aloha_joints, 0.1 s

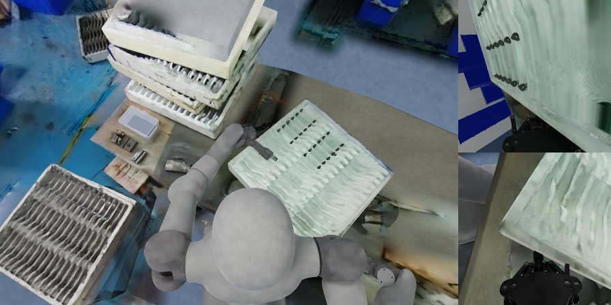R joints -76 10 48 -113 -13 -44 61, 21 -366 66, 39 44 -81, 92 -29 28, 0. L joints -53 -4 64 -34 50 -23 -21, 585 -137 74, 42 -67 -62, -33 53 -78, 0. Camera 11 49 1256, 36 1 -93, -3 -100 -2
[-0.923, -0.067, 1.111, -0.601, 0.874, -0.394, -0.363, 0.00, -1.327, 0.168, 0.846, -1.972, -0.235, -0.771, 1.063, 0.00]

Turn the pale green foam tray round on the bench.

[-0.968, -0.139, 1.140, -0.462, 0.888, -0.485, -0.282, 0.00, -1.348, 0.117, 0.799, -2.024, -0.239, -0.778, 1.064, 0.00]
